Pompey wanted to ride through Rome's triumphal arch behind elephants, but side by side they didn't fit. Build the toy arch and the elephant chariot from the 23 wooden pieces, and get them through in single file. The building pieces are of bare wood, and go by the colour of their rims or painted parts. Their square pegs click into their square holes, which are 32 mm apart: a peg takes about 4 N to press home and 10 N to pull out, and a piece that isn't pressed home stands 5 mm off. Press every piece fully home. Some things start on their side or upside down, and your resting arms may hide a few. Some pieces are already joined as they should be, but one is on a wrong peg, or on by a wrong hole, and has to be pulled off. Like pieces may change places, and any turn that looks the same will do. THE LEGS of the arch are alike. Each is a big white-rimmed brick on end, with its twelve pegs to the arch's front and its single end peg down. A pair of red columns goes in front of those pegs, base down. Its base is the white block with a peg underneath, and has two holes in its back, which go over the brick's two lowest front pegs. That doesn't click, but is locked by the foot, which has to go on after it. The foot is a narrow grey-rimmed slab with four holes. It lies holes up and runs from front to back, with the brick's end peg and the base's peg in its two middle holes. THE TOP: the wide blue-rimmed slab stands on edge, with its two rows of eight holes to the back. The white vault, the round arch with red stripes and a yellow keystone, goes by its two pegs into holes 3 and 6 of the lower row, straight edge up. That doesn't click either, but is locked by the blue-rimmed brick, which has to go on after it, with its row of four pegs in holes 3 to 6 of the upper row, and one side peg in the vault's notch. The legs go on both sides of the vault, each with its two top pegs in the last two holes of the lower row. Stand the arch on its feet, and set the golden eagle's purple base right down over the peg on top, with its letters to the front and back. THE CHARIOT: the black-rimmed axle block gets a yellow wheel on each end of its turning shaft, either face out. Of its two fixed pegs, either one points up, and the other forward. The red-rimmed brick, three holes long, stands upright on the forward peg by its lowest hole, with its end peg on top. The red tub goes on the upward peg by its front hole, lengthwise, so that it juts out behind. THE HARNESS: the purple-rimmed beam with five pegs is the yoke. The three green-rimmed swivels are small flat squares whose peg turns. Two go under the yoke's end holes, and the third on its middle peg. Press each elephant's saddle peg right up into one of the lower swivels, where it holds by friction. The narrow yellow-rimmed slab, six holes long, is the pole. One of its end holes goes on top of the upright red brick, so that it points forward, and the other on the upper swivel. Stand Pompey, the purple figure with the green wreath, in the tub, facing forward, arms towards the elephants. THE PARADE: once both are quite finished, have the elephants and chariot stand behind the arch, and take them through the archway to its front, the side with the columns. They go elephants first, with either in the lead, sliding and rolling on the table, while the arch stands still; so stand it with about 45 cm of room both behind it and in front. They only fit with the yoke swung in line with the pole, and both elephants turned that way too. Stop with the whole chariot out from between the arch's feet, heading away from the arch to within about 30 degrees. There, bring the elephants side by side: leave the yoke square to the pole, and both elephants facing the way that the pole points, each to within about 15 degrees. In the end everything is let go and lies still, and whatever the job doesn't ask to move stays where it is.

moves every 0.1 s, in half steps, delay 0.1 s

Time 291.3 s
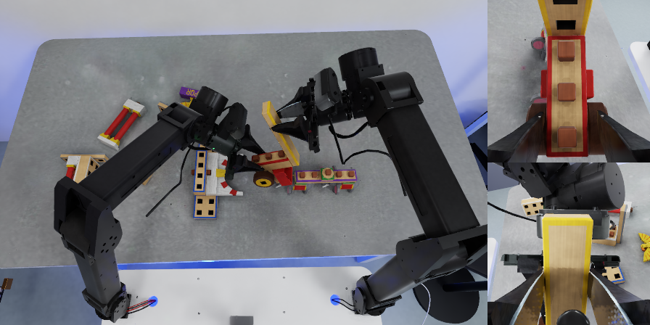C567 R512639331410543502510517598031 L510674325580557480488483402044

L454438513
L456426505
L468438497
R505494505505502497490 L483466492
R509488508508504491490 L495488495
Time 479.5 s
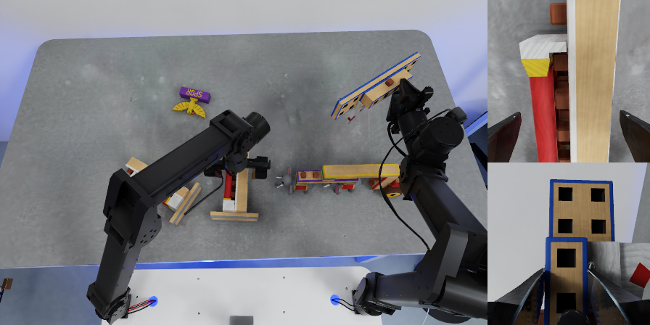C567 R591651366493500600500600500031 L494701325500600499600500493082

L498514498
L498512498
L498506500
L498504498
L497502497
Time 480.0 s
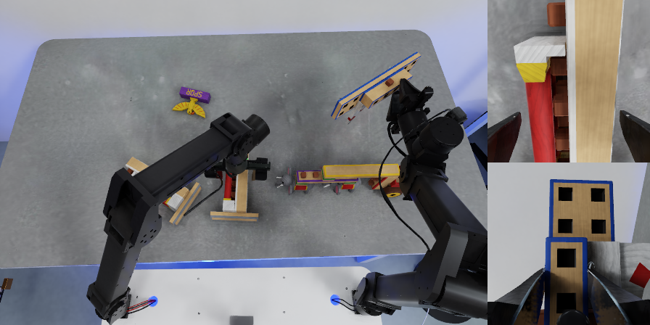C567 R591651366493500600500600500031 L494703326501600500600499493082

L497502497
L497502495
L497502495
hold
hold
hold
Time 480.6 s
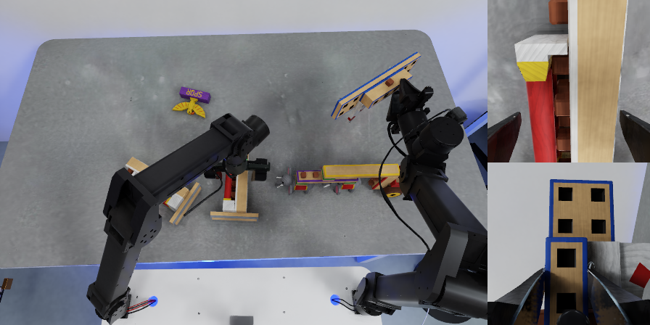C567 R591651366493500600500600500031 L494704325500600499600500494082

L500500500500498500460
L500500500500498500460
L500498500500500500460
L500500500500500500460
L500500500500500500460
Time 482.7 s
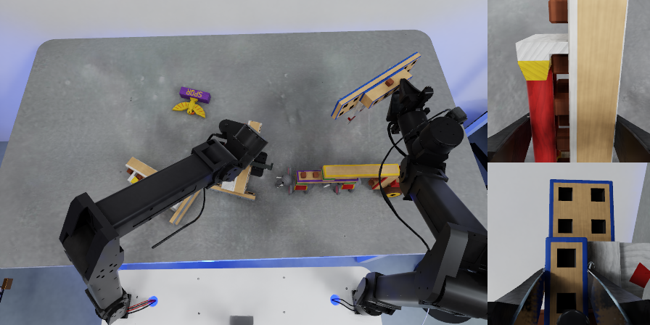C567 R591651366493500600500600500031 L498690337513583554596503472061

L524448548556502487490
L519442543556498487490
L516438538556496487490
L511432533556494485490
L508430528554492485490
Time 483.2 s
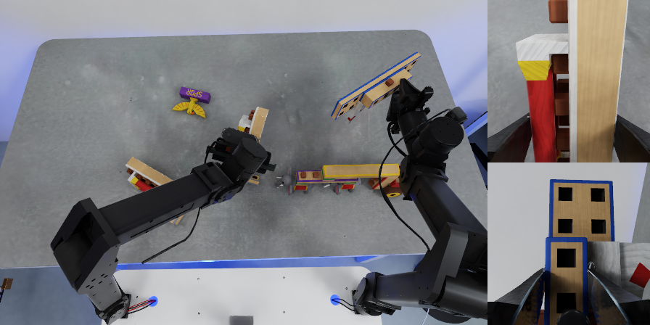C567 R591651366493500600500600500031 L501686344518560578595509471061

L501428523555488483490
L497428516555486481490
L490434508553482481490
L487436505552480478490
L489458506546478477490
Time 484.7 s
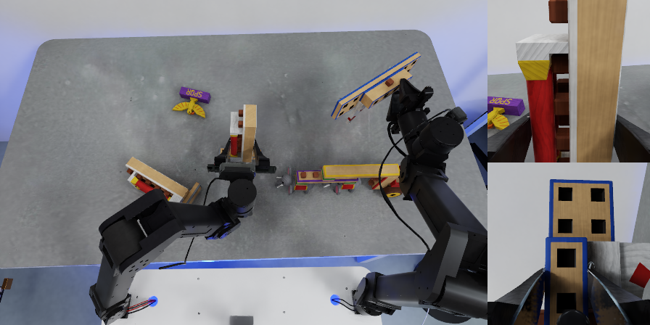C567 R591651366493500600500600500031 L498683346503504600600504497061

L500486498508500491490
L502482500506500491490
L502484500506500493490
L502486500506500493490
L502484500506500493490
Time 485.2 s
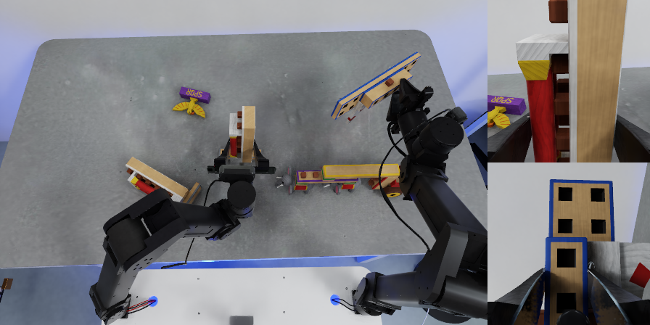C567 R591651366493500600500600500031 L498684346502502600600503498061

L502486500505500495490
L502492500
L502494500
L502496500
hold
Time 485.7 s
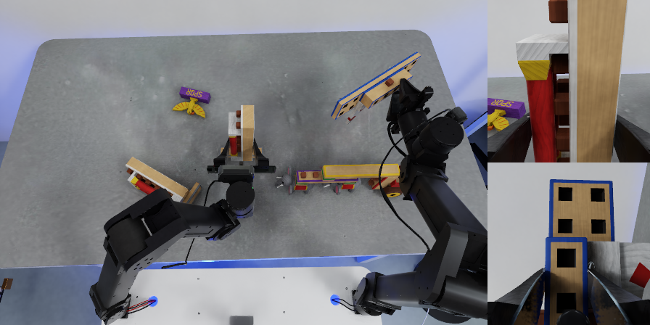C567 R591651366493500600500600500031 L498682346502500600600500498061

L502506500
L502512500
L502516500
L502516500
L500512500
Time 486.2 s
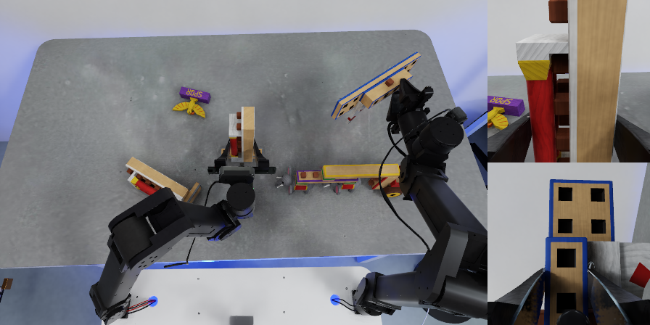C567 R591651366493500600500600500031 L498684346502500600600500498061

L500508500
L500508500
L500510500
L500506500
hold
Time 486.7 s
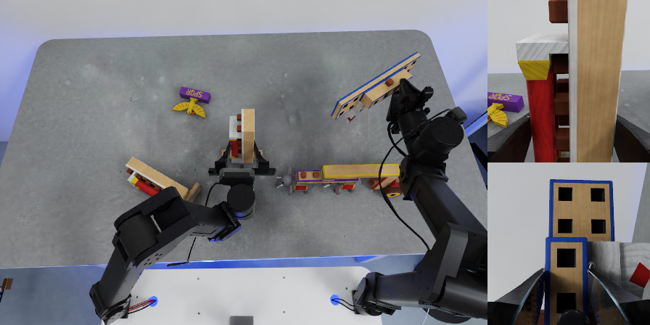C567 R591651366493500600500600500031 L498687346502500600600500498061

hold
hold
L500502500500502500515
L500502500500502500515
L500502500500502500513
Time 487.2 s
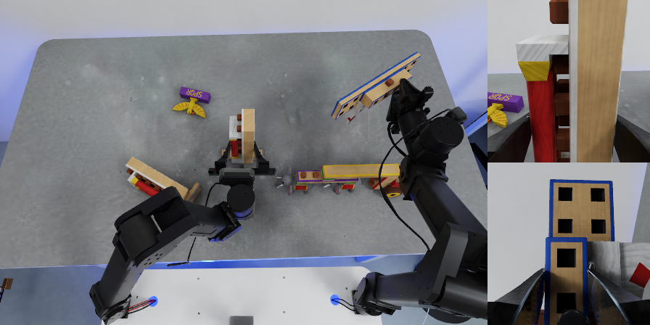C567 R591651366493500600500600500031 L498686346502499600600499498067

L500510500497500505500
L500512500497500505500
L498510500
L498506500
L498506491
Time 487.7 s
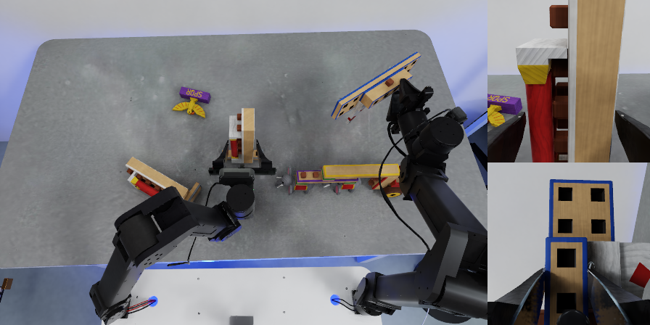C567 R591651366493500600500600500031 L499686346502499600600499498074

L498506481
L498504469
L498498461
L495496456
L495498458
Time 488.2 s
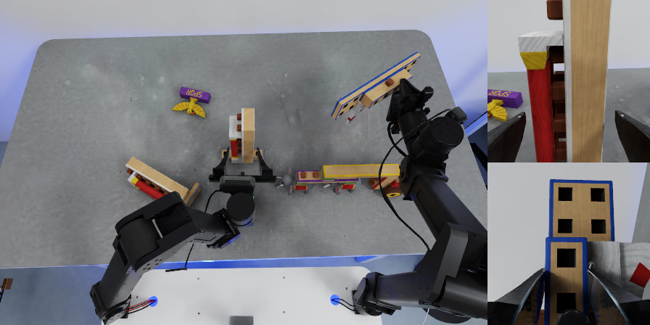C567 R591651366493500600500600500031 L499687340503500600600501497074

L495498464
L494496480
L493496484
L496498483
L496500481
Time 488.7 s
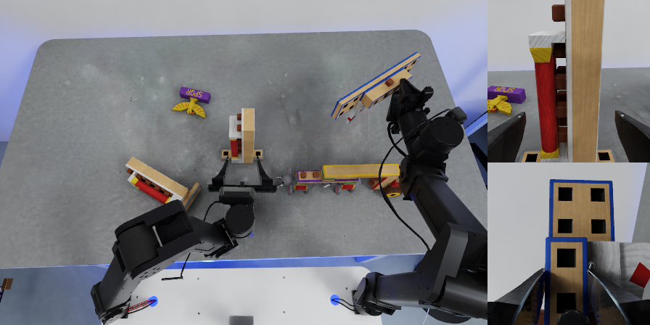C567 R591651366493500600500600500031 L499687334503499600600500497074

L496498481
L496498483
L496498483
L495498487
L496498491
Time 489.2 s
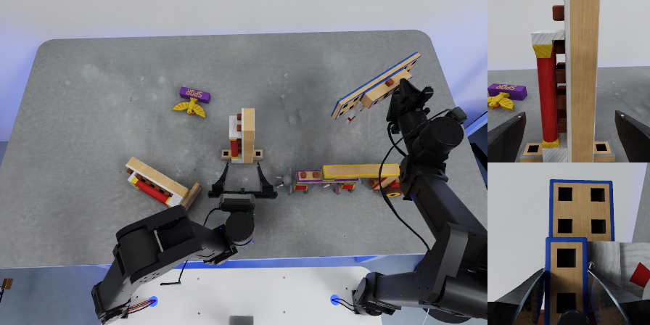C567 R591651366493500600500600500031 L499687330503499600600500497074

L497498497
L497498497
L497498497
L496498499
hold
hold
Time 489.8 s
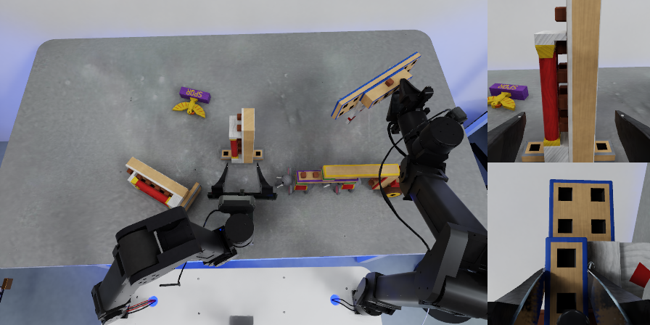C567 R591651366493500600500600500031 L498687330503499600600500497074

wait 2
L495482497500500500508
L491462496500500500509
L477428491498500500505
L466406487
L450398483497502503500
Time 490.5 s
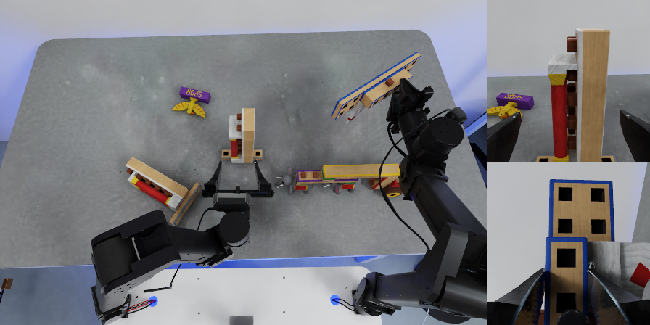C567 R591651366493500600500600500031 L495676328502499600600499498082

L441406481497502505500
L435430490492504510500
L430448501486506516500
L432486512477508520500
L437512517470508518500
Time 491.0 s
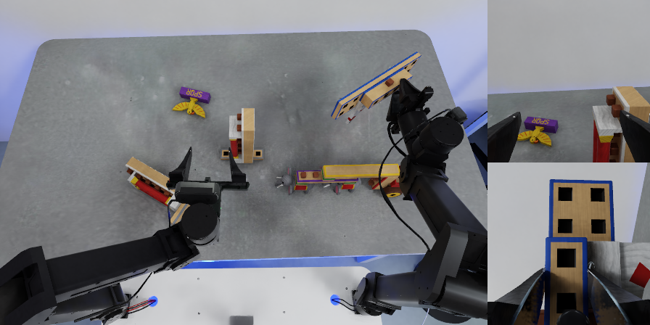C567 R591651366493500600500600500031 L479655326503503600600503497082

L439538516462508516500
L440544514461506512500
L462530506472504504500
L463532500471502502500
L454536496465500499500
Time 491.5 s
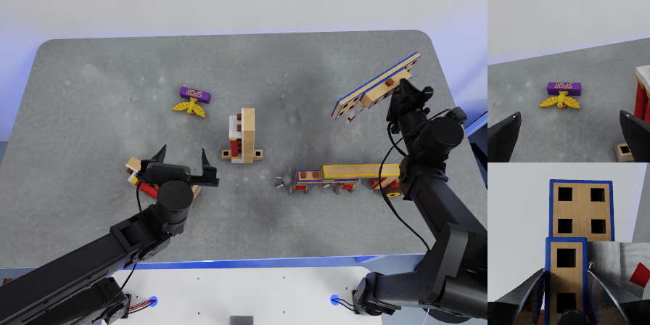C567 R591651366493500600500600500031 L465663329504529596599513492082

L465524499474500498500
L467524493470498496500
L461524490465496492500
L450526485459490489500
L455526480460490487500
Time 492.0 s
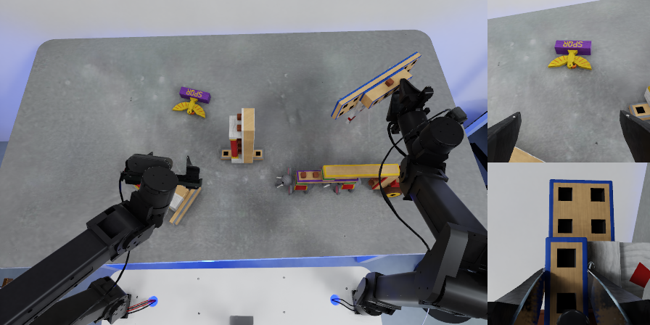C567 R591651366493500600500600500031 L454670327502552585599510492082

L460518477461488483500
L464510478461486481500
L468504479463484480500
L472502478463482480500
L476496480464480478500
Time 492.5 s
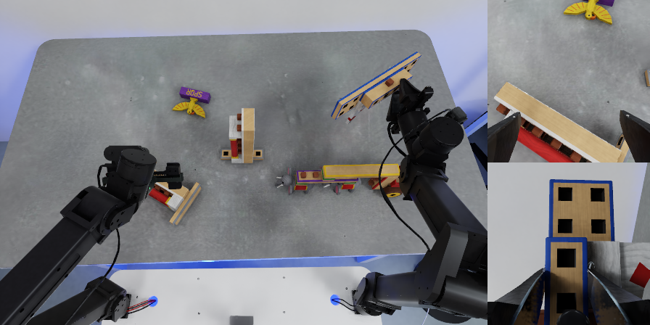C567 R591651366493500600500600500031 L444674323501576565600497502082

L479492483466478478500
L482486488468478477500
L486484491469478475500
L489480496471476475500
L490478498471474475500
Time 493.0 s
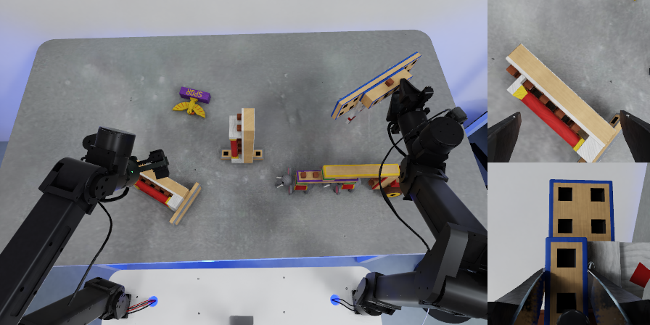C567 R591651366493500600500600500031 L439672320505590544596484522082

L489476504473474474500
L490474508473474474500
L492476510473474474500
L492478510473472474500
L490482508473472474500
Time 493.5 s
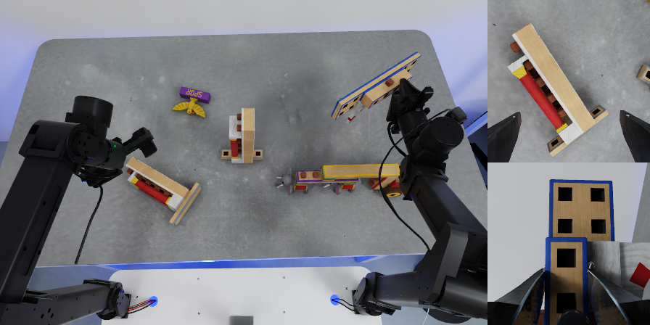C567 R591651366493500600500600500031 L437667323516595526585473545082

L490486508472472476500
L490490510472472476500
L490496510472472476500
L488504510470474477500
L490510510468474479500
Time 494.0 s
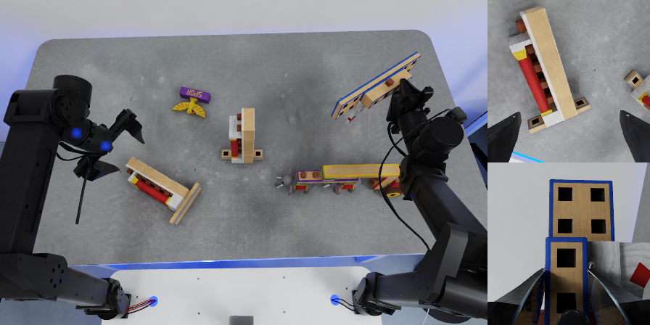C567 R591651366493500600500600500031 L433665326530595511567471568082

L490528510465478480500
L492544509463480482500
L496562499464486488500
L501570494467492493500
L502568490470498496500
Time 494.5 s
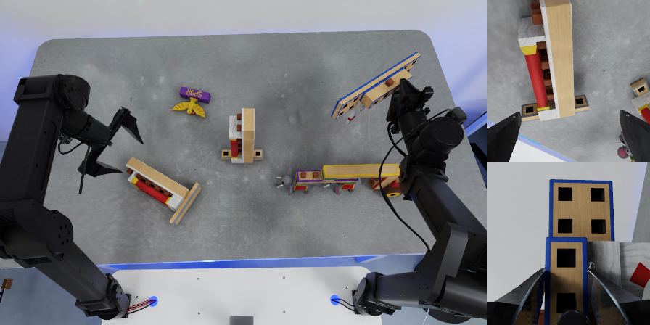C567 R591651366493500600500600500031 L431675329540591492553484583082

L501548494480498498500
L506538491486498499500
L508534490488498497500
L509536488488498497500
L508530490490498498500
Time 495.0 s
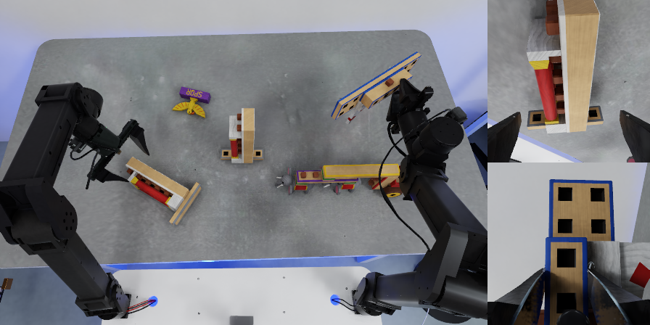C567 R591651366493500600500600500031 L432686327542589481553494585082

L508524491490498500500
L506518493492498500500
L504518493492498498500
L504516493492498498500
L506516493492500498500
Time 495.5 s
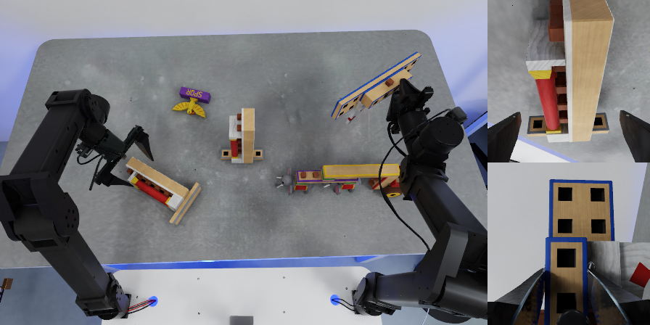C567 R591651366493500600500600500031 L433691326542588477553496585082

L506516491492500498500
L504510493494498499500
L503504495494498499500
L503500497
L503500497
